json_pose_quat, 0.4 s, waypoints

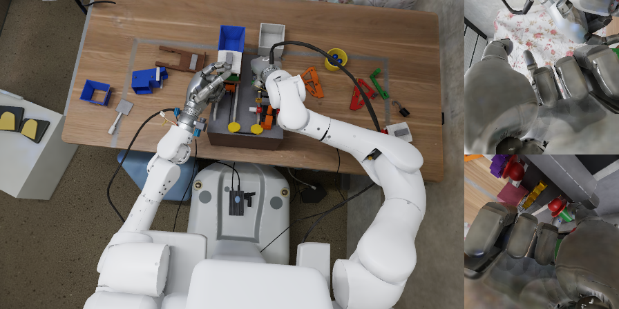R 549 2 124, -7 -2 -100, -99 10 7, 12, tips -56 -151 233, -55 -171 234, -29 -143 139, -8 -144 134, 11 -149 126. L 494 85 304, 24 -87 43, 87 0 -49, 19, tips -62 152 219, -61 180 220, -33 153 124, -12 156 120, 8 161 112. Camera 107 43 1037, 20 2 -98, 8 -100 0
{"right": {"position": [0.549, 0.002, 0.124], "rotation": [0.033, 0.671, -0.741, -0.017], "gripper": 0.012, "thumb": [-0.056, -0.151, 0.233], "index": [-0.055, -0.171, 0.234], "middle": [-0.029, -0.143, 0.139], "ring": [-0.008, -0.144, 0.134], "little": [0.011, -0.149, 0.126]}, "left": {"position": [0.494, 0.085, 0.304], "rotation": [0.501, 0.191, 0.499, -0.681], "gripper": 0.019, "thumb": [-0.062, 0.152, 0.219], "index": [-0.061, 0.180, 0.220], "middle": [-0.033, 0.153, 0.124], "ring": [-0.012, 0.156, 0.120], "little": [0.008, 0.161, 0.112]}}

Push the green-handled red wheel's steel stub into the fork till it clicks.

{"right": {"position": [0.549, 0.002, 0.123], "rotation": [0.033, 0.670, -0.741, -0.018], "gripper": 0.025, "thumb": [-0.057, -0.150, 0.233]}, "left": {"gripper": 0.022, "index": [-0.061, 0.179, 0.220]}}
